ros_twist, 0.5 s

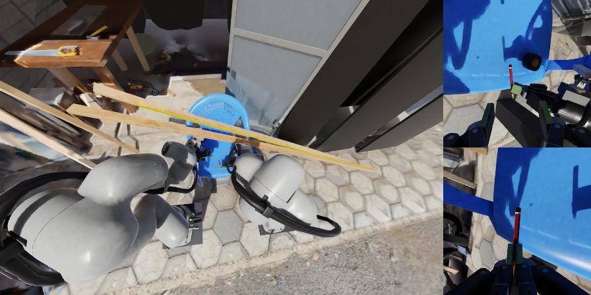R 330 -4 65, 20 73 -65, 13 -68 -72, 6. L 354 102 197, 18 -56 -81, 19 -78 59, 59. Camera -14 77 1009, 47 -9 -88, -10 -99 5

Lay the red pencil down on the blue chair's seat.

right_twist: {linear: {x: 0.001, y: 0.019, z: 0.060}, angular: {x: 0.34, y: 0.39, z: -0.43}}
right_gripper: {position: 0.000}
left_twist: {linear: {x: -0.008, y: -0.069, z: -0.091}, angular: {x: -0.12, y: 0.06, z: 0.02}}
left_gripper: {position: 0.053}
